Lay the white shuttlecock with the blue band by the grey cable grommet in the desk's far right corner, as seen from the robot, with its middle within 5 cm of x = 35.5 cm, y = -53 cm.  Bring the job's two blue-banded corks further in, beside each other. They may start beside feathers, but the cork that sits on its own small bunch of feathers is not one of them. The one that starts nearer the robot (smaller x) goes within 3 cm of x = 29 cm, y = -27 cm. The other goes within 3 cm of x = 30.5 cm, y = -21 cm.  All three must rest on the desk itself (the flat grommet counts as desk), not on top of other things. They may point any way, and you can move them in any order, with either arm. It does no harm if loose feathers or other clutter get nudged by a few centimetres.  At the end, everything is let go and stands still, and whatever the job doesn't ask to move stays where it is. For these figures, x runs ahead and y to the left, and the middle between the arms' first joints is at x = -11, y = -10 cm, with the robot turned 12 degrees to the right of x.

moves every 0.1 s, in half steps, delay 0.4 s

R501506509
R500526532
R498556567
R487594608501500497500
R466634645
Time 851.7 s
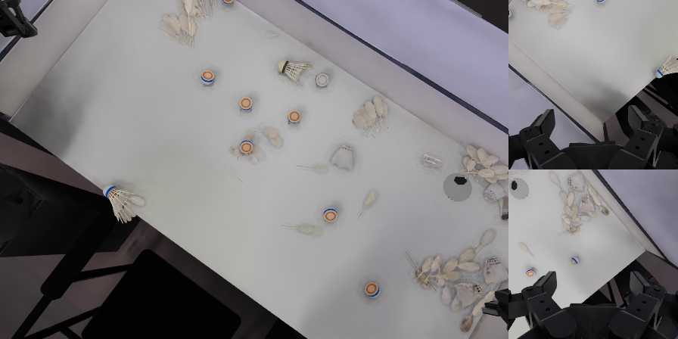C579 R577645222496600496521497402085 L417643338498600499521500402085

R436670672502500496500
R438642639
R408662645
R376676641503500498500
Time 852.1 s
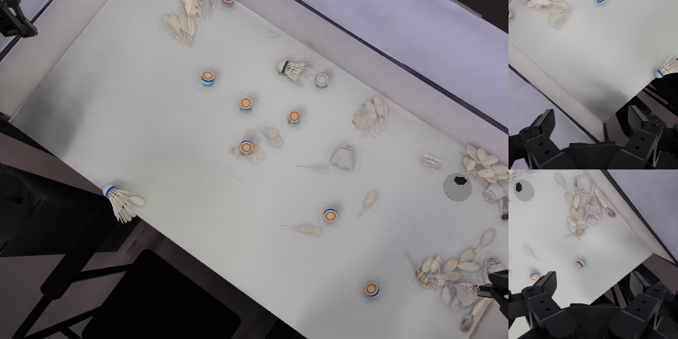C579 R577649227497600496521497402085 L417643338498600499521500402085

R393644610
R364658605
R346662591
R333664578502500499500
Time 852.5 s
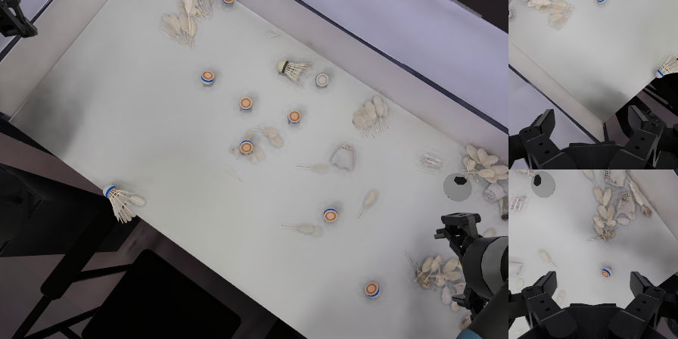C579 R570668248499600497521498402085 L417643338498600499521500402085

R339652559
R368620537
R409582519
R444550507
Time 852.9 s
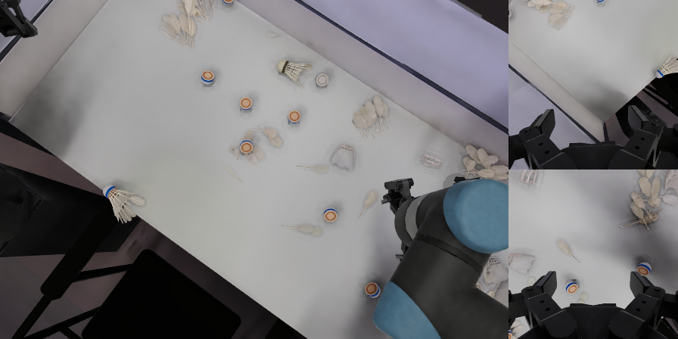C579 R556687262500600499521499402085 L417643338498600499521500402085

R468528500
R483516497
R492508496
R498502497
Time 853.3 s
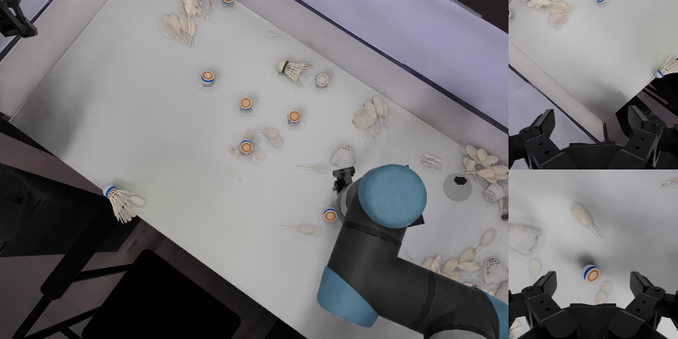C579 R540702268500600500521500402085 L417643338498600499521500402085

hold
R504496499
R504496499
R504496499
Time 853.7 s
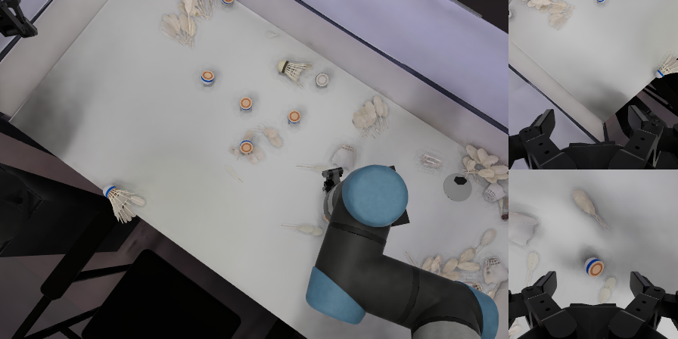C579 R536705268500600499521499402085 L417643338498600499521500402085

R504496502
R504496502
R502496503
hold
hold
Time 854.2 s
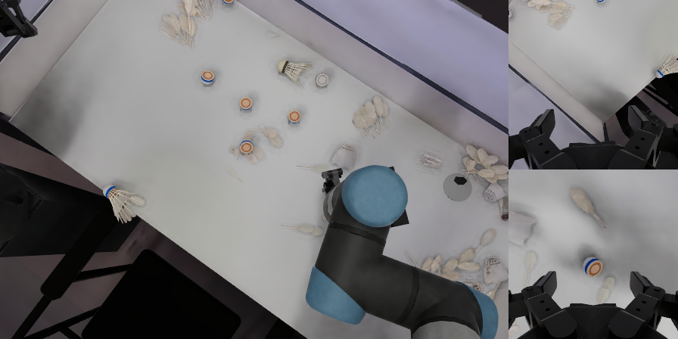C579 R536705268500600499521499402085 L417643338498600499521500402085

hold
hold
hold
hold
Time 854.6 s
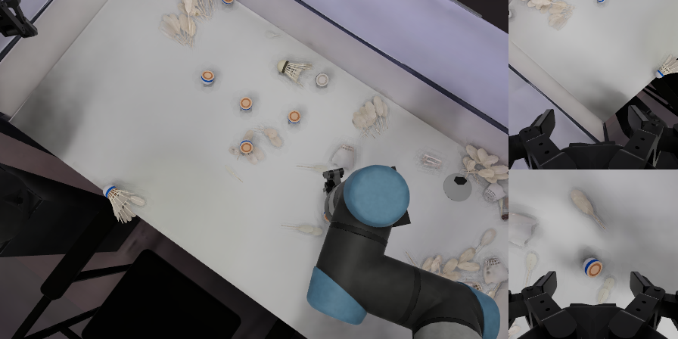C579 R537704268500600499521499402085 L417643338498600499521500402085

R499510498502500499469
R500518500502500499469
R500526500500500500469
R499532498
R501536497500500500479
R501538497500500500493
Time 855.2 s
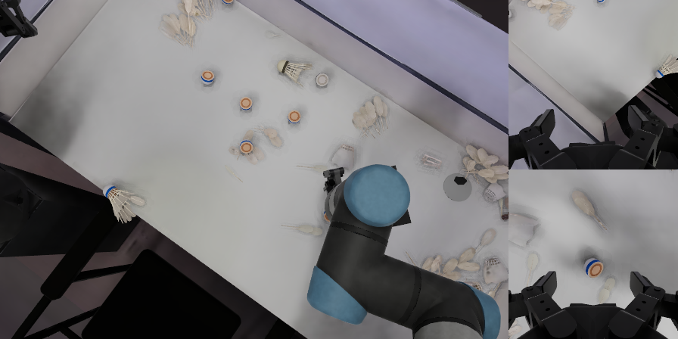C579 R537704268500600499521499402085 L417643338498600499521500402085

R501540497
R501540497
R499532496498500501460
R499524496498500501460
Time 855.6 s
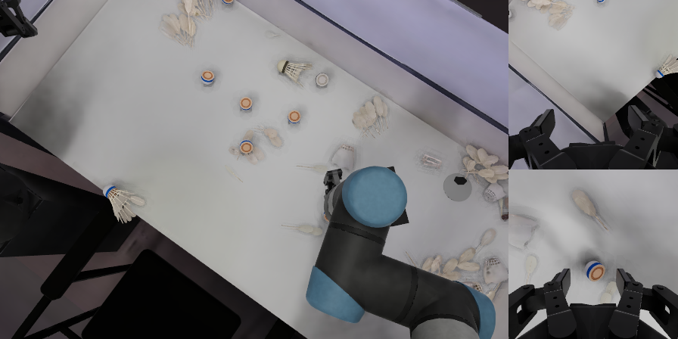C579 R537707269500600500521500402054 L417643338498600499521500402085

R499516496498500501460
R499512496
R499508496498500501460
R499508496498500501470
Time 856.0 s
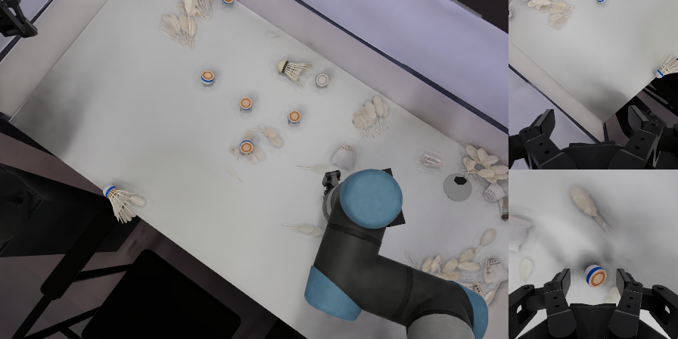C579 R537711269500600500521500402054 L417643338498600499521500402085

R499506496498500501474
R499506496498500501474
R499506496498500501474
R499506496
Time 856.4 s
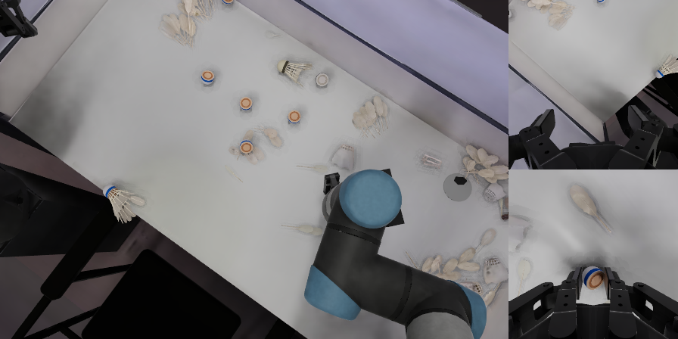C579 R537712269500600500521500402026 L417643338498600499521500402085

R499506496
R499506496
R499506496
R499488496
R499470496
R490436510
R481406525
R468392546
R457388561
R457406561
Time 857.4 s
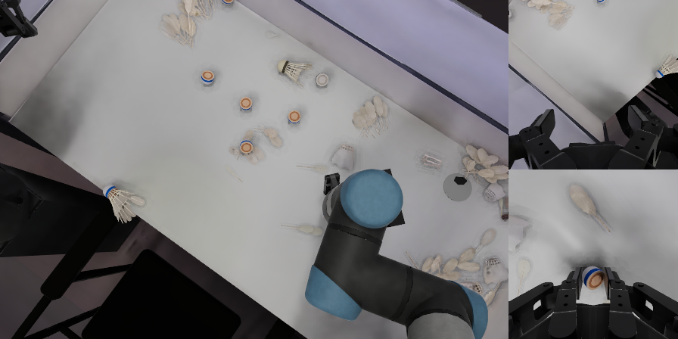C579 R537711269500600500521500402026 L417643338498600499521500402085

R460422554
R471448539
R480466524
R489482512
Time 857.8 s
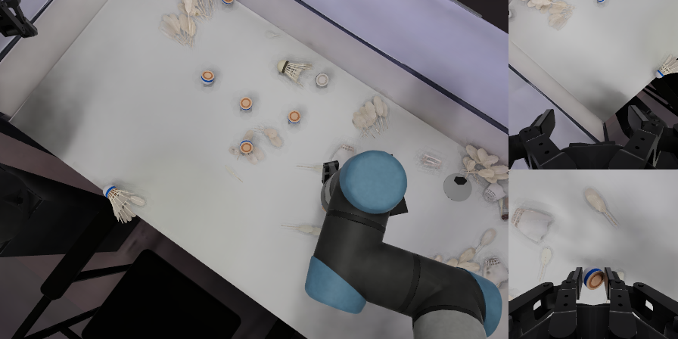C579 R534700273500600499521500402026 L417643338498600499521500402085

R495490506
R497494502
R498496501
hold
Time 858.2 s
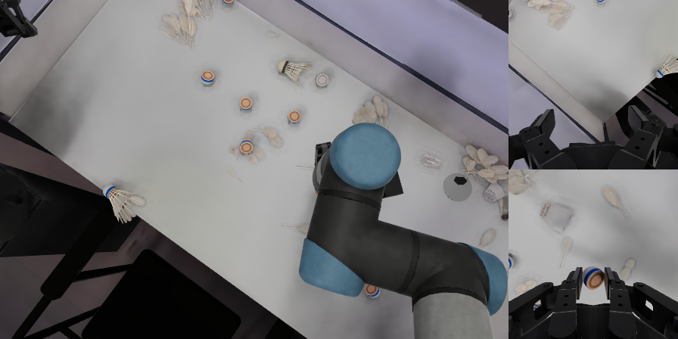C579 R530693278500600499521500402026 L417643338498600499521500402085

hold
hold
hold
R497504507502504499490
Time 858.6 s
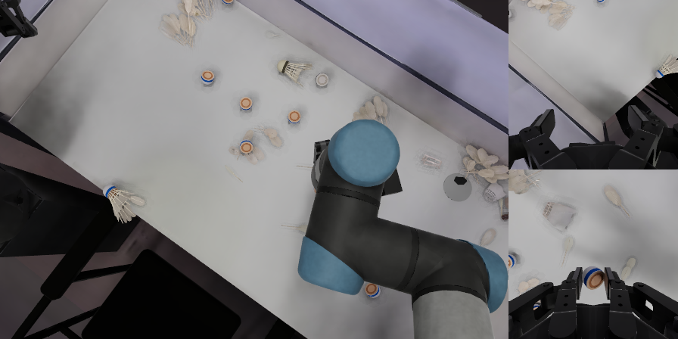C579 R530692279500600499521500402026 L417643338498600499521500402085

R489512522502512499490
R476524543500526500490
R463540566500540500490
R449556586500554500490
R439568595500560500490
R433574597500562500490
R435572586500558500490
R447560568500546500490
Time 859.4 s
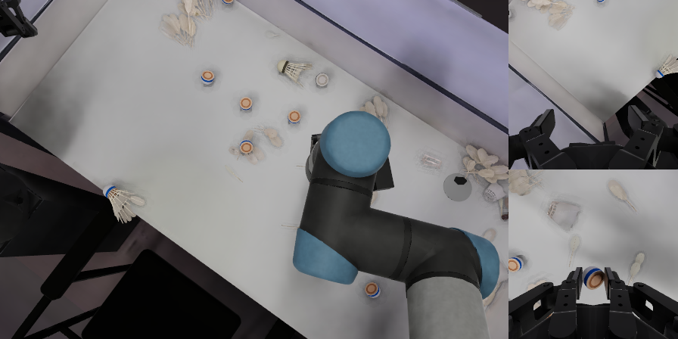C579 R527693283500600500512500401026 L417643338498600499521500402085

R463542545500530500490
R478528527500518500490
R487518513500510500490
R495512506
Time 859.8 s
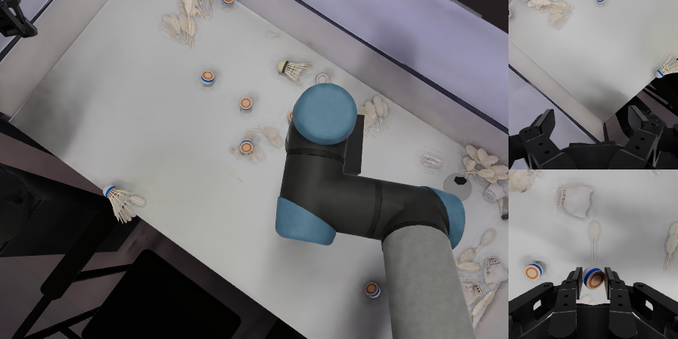C579 R520701294500600500487500401026 L417643338498600499521500402085

R498508504
R501506502
R500506500
hold
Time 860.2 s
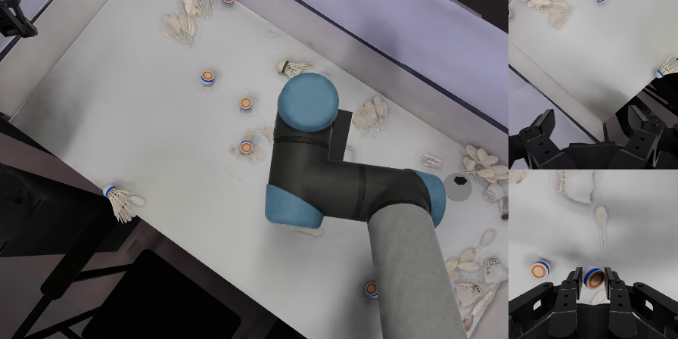C579 R516704299500600500477500403026 L417643338498600499521500402085

hold
hold
hold
R501506497
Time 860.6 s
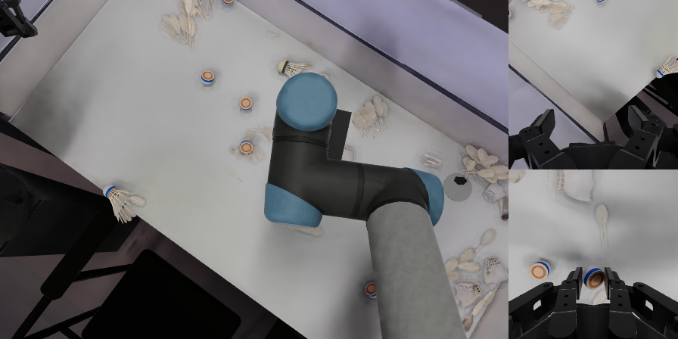C579 R516705299500600500476500403026 L417643338498600499521500402085

R501514497
R502522499
R502526499
R500528500
R500530500
R502528499
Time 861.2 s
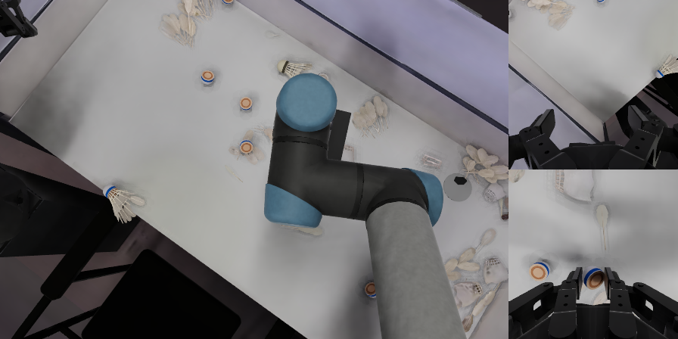C579 R516706299500600500476500403026 L417643338498600499521500402085

R502524499
R501520497499498498520
R501516497499498498520
R501510497499500498520
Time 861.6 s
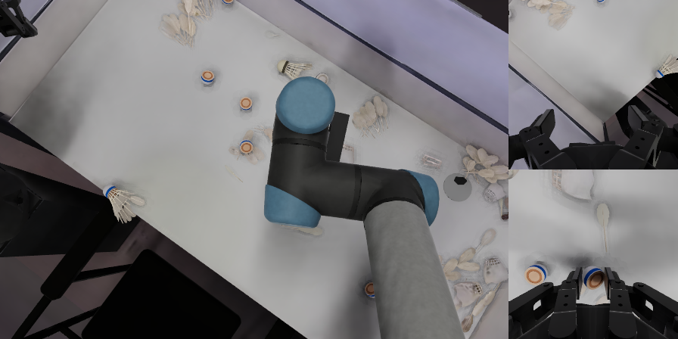C579 R516709299500600500476500403026 L417643338498600499521500402085

R501506497500500500520
R500486500498500501518
R500466500
R488432496498500501508
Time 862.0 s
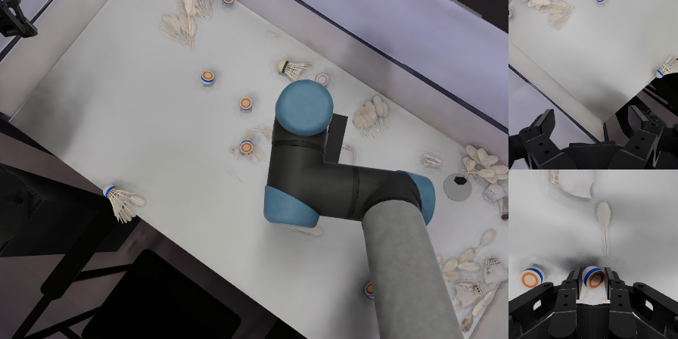C579 R516712299500600500476500403026 L417643338498600499521500402085

R474400494500500500508
R446388488500500500508
R420384482502500499508
R417400482
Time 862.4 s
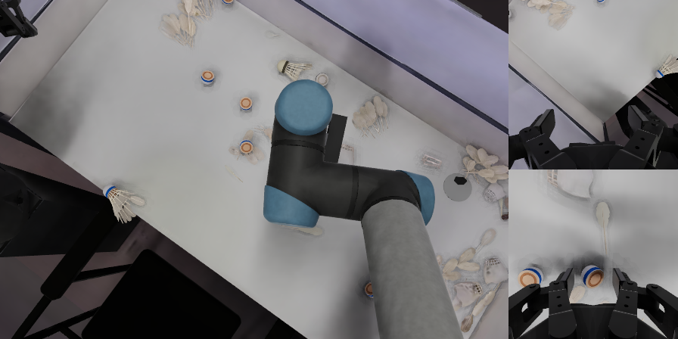C579 R516711299500600500476500403046 L417643338498600499521500402085

R423418483
R445444487
R466462492
R481476496
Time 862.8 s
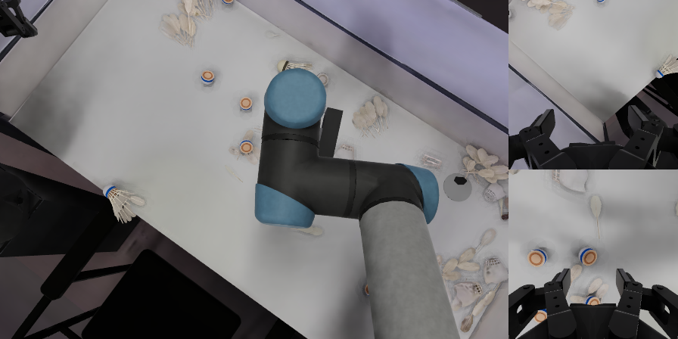C579 R510700298500600499476499403054 L417643338498600499521500402085

R490484500
R496488501
R498492501
R500492500
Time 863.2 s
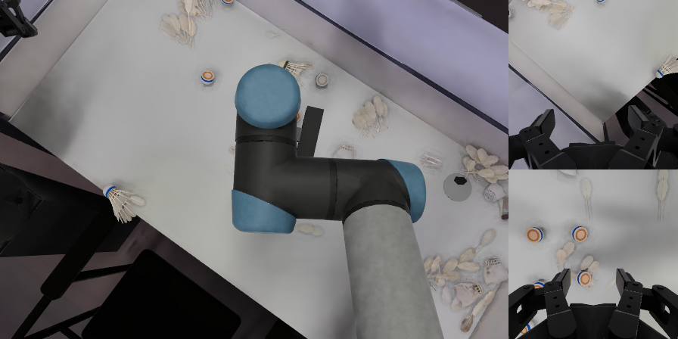C579 R503693296500600499476500403054 L417643338498600499521500402085

R501494502
hold
hold
hold
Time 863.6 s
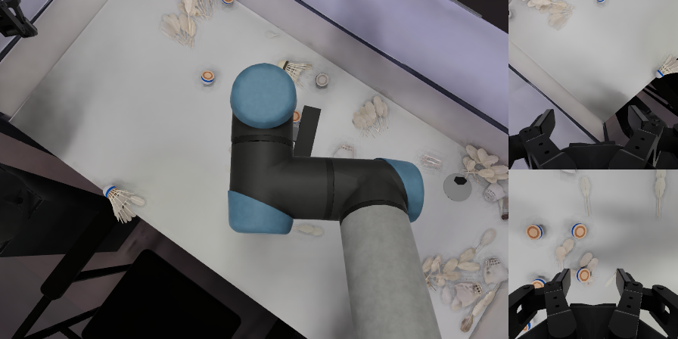C579 R502692296500600500476500403054 L417643338498600499521500402085

hold
hold
R490504500
R464506500498504501500
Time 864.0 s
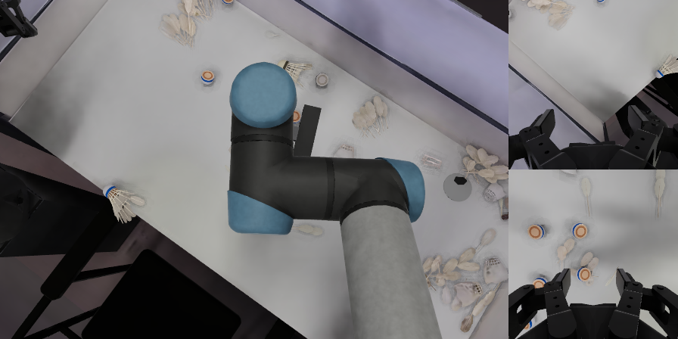C579 R502691296500600500476500403054 L417643338498600499521500402085

R422510500500510500500
R374514499498516501500
R325520492500524500500
R283526481500528500500
R252530466500532500500
R302526469500526500500
R293528455498526501500
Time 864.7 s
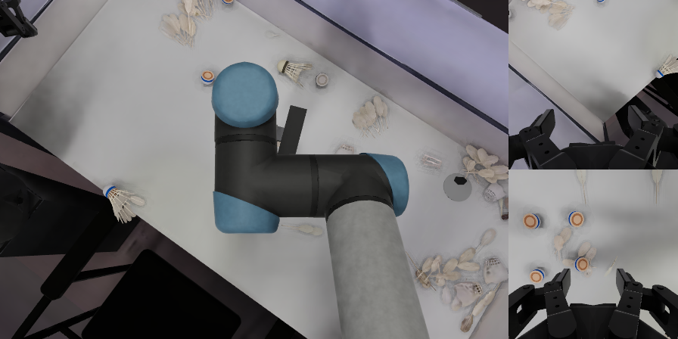C579 R494691296500600500473500404054 L417643338498600499521500402085

R288528442498526501500
R280530430498528501500
R285530419500528500500
R310528421500524500500
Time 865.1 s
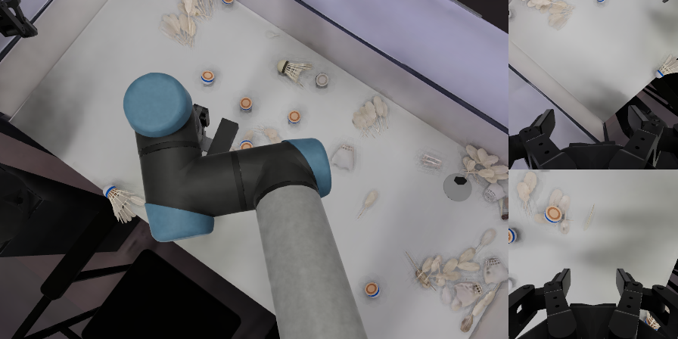C579 R468694293500600500462500408054 L417643338498600499521500402085

R356524434500518500500
R405518453500512500500
R445514472500508500500
R471510486
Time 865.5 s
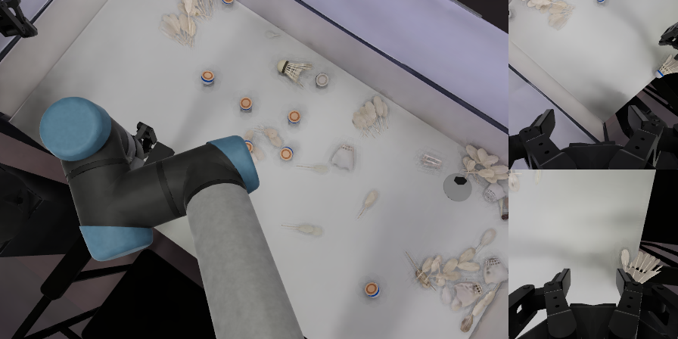C579 R443697286500600500452500412054 L417643338498600499521500402085

R485508493
R493506497
R496506498
R497504499
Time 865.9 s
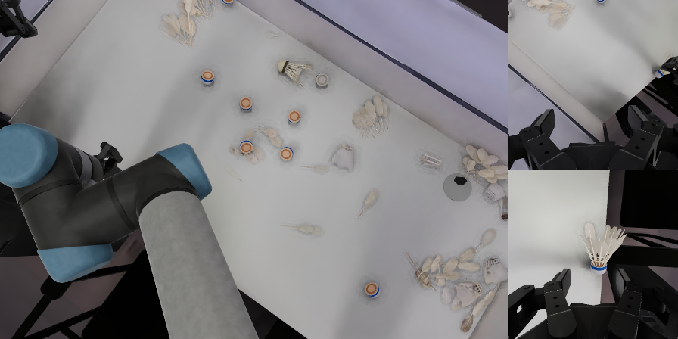C579 R430698280500600500446500416054 L417643338498600499521500402085

R498504501
hold
hold
hold
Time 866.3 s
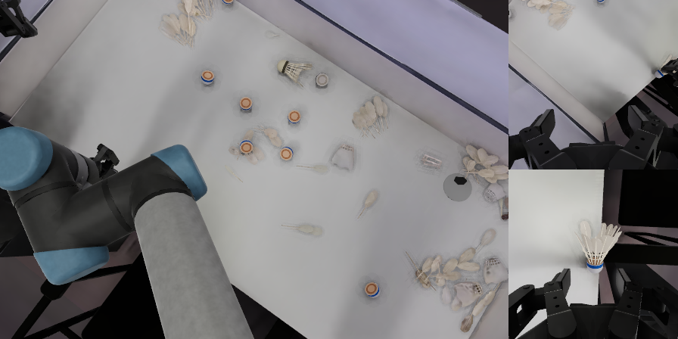C579 R428699279500600500446500416054 L417643338498600499521500402085

hold
hold
R502508499
R502516499
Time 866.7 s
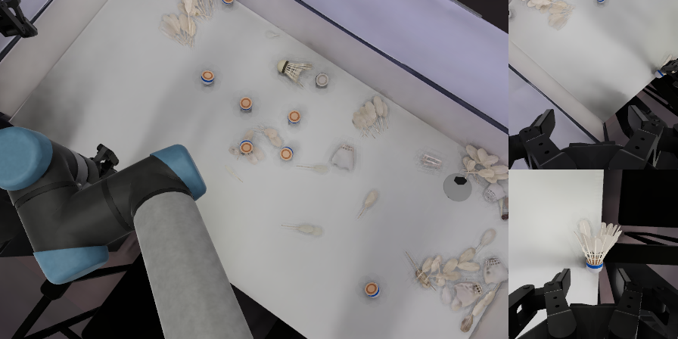C579 R428699279500600500446500416054 L417643338498600499521500402085

R500526500
R501534497
R501538497
R501540497497502499500
R501540497
R501542497
R499542496
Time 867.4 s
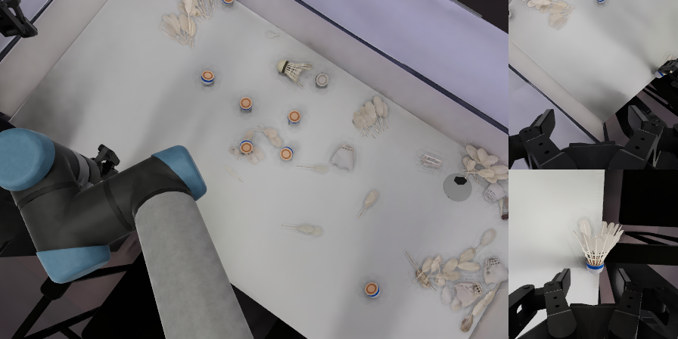C579 R428701280500600500446500416054 L417643338498600499521500402085

R499542496
R499542496
R499542496
R499532496500502500460
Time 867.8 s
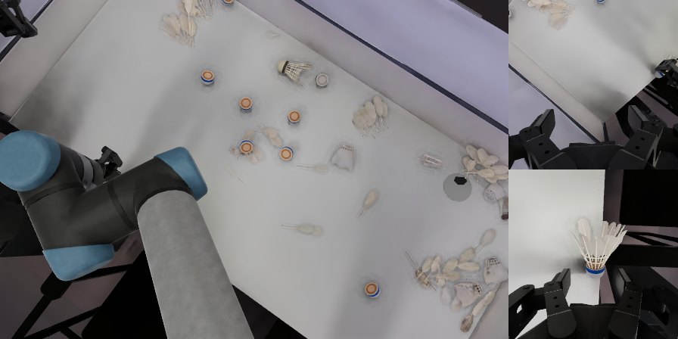C579 R428706280500600500445500416054 L417643338498600499521500402085

R499522496500502500460
R501514494500502500460
R501508494
R501506494500500500460
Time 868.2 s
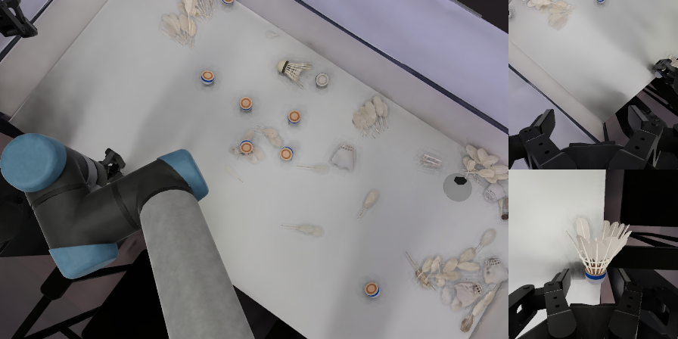C579 R428710280500600500445500417054 L417643338498600499521500402085

R501506494500500500470
R501504494500500500476
R502504496499500498476
R502504496497500499476
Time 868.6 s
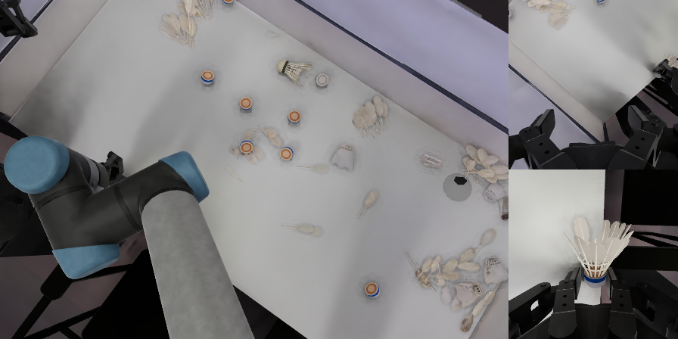C579 R428712280500600500444500417027 L417643338498600499521500402085

R502502496
R502502496
R502504496
R502504496
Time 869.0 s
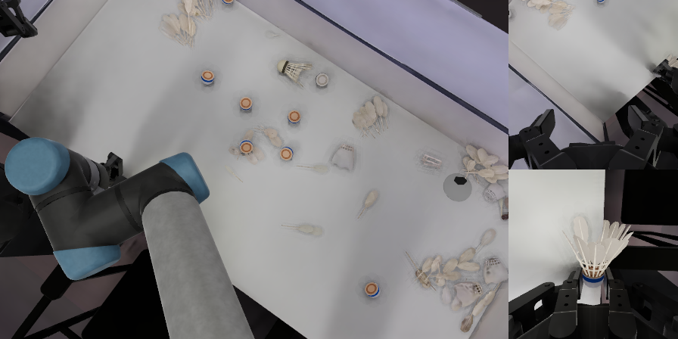C579 R428712280500600501444500417024 L417643338498600499521500402085

R502486496
R502468496
R521434495
R540402499
R569388501
R592384503
R590402501
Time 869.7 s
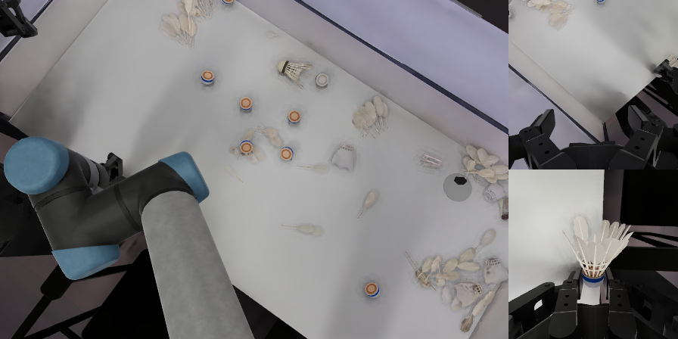C579 R428711279500600500444500417024 L417643338498600499521500402085

R583420501
R560446500
R539464500
R522478500
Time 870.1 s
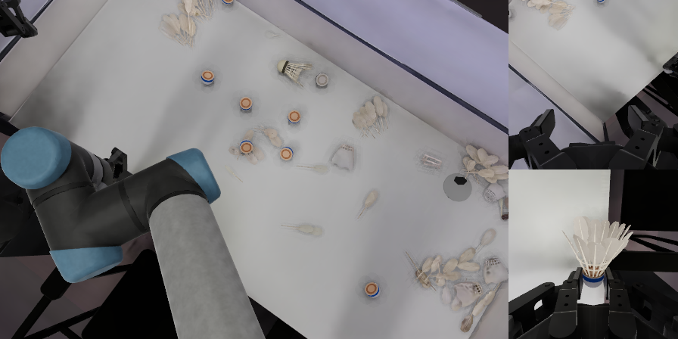C579 R435700279500600499444500417024 L417643338498600499521500402085

R512486499
R507490500
R504492499
R504494499
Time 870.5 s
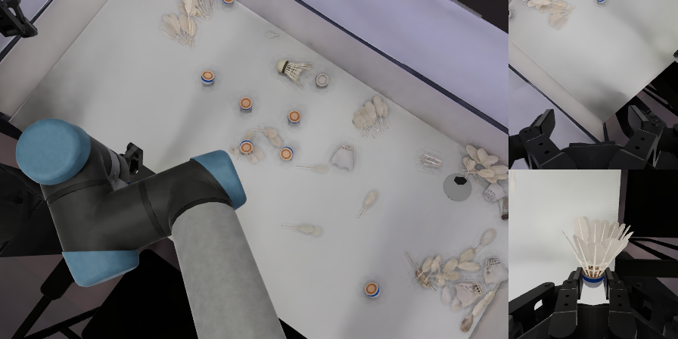C579 R442693279500600499444500417024 L417643338498600499521500402085

R502496499
hold
hold
hold
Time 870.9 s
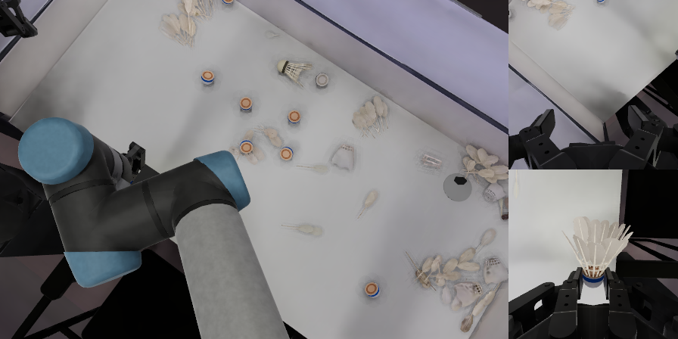C579 R443692279500600499444500417024 L417643338498600499521500402085

hold
R508504504
R532506519
R570510539502498499490
R619514561502496499490
R672520581502494499490
R723524592500492500490
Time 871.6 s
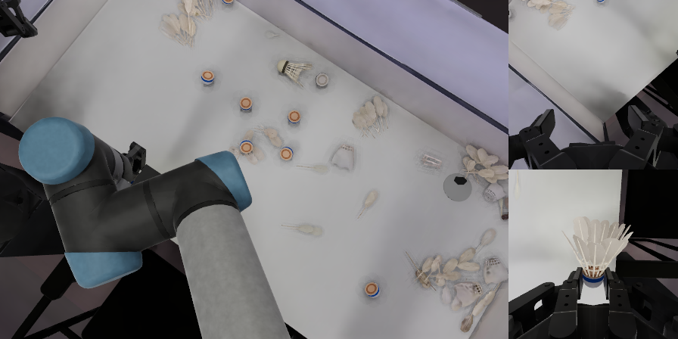C579 R444691279500600499444499417024 L417643338498600499521500402085

R688520573500492500490
R721522572500492500490
R754526563501490502490
R707520547501492502490
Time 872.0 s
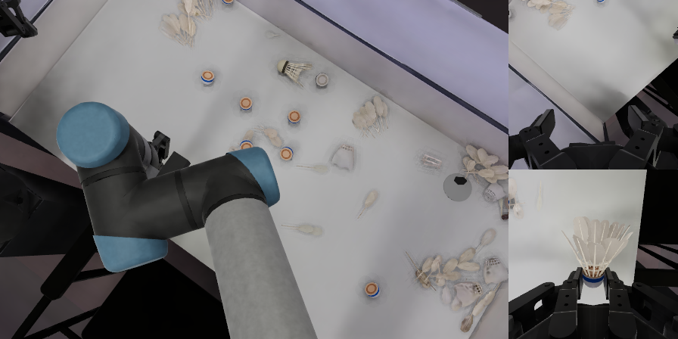C579 R453693284500600499445500416024 L417643338498600499521500402085

R746524540503492501490
R776526524502490499490
R724522516502492499490
R757524501500492500490
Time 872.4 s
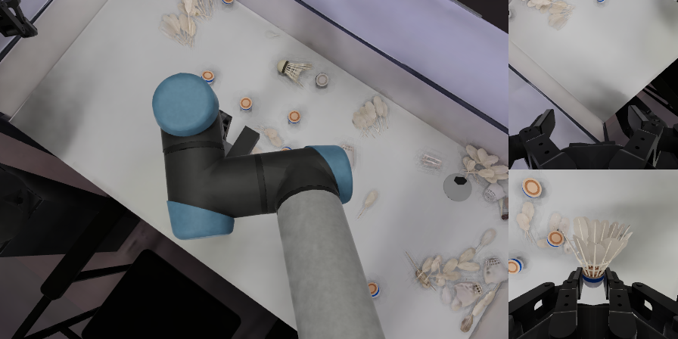C579 R483696295500600499449499414024 L417643338498600499521500402085

R775526481500490500490
R721520479500492500490
R739522463500492500490
R742524446502492499490
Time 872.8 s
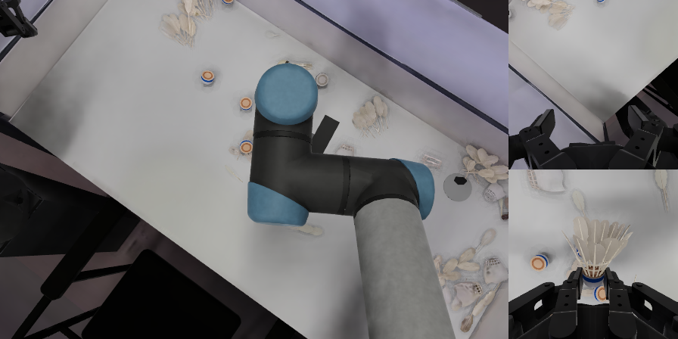C579 R509699298500600499451499413024 L417643338498600499521500402085

R749524429502490499490
R696520439502492499490
R682518433502492499490
R661516434500494500490
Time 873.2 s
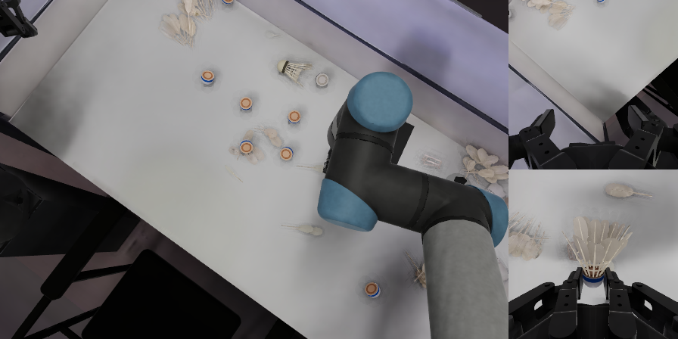C579 R538701297500600499455499411024 L417643338498600499521500402085

R640514436
R611510446
R576506462
R545504477
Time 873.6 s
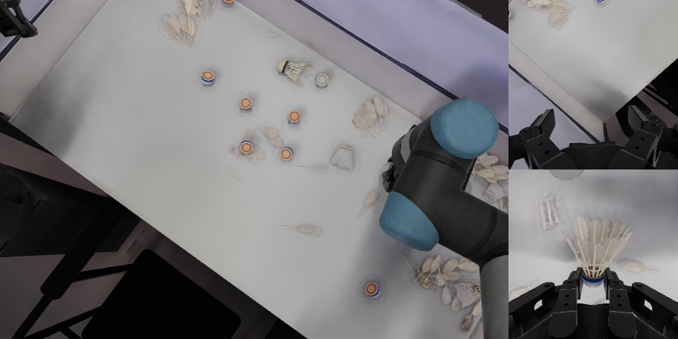C579 R567704289500600500458500409024 L417643338498600499521500402085

R524502489
R512500497
R506500498
R503500501
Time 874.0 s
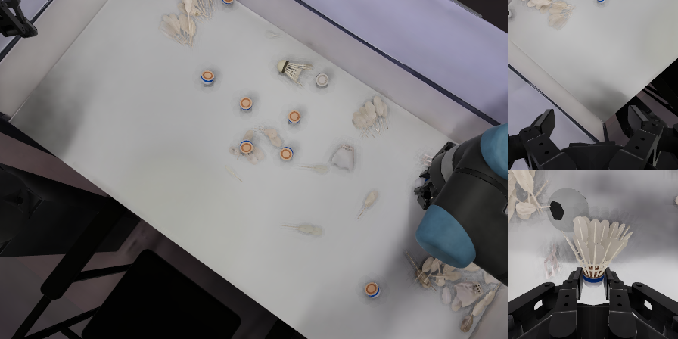C579 R580706282499600499459499409024 L417643338498600499521500402085

hold
R501508502
R501516502
R500524500
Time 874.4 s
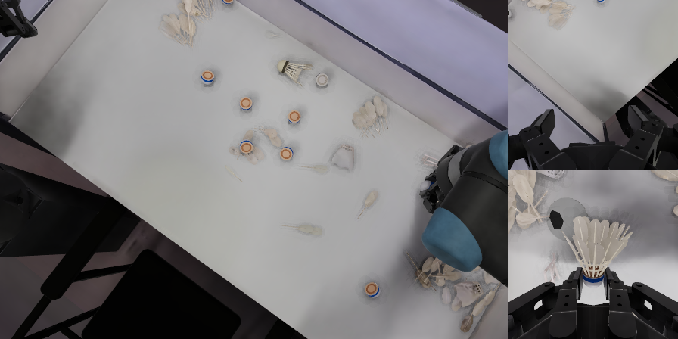C579 R583706281499600499459499409024 L417643338498600499521500402085

R500530500
R499530498
R499528498
R499524498500498500522
